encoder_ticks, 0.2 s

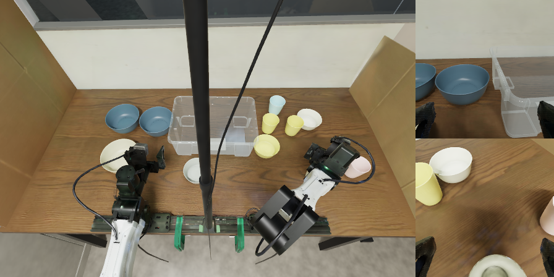R joints -48 55 27 -8 -16 -10, 234 -452 153, 71 -40 -58, -52 -86 -4, 93. L joints -4 0 2 -6 5 -2, 241 228 187, 99 -12 -8, -12 -99 4, 93. Camera -190 -15 882, 56 3 -83, 2 -100 -2
1499,2678,2358,1952,1867,1934,93,2008,2046,2076,1975,2105,2028,93

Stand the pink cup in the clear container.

1452,2881,2553,1868,1983,1999,93,2008,2046,2076,1975,2105,2028,93
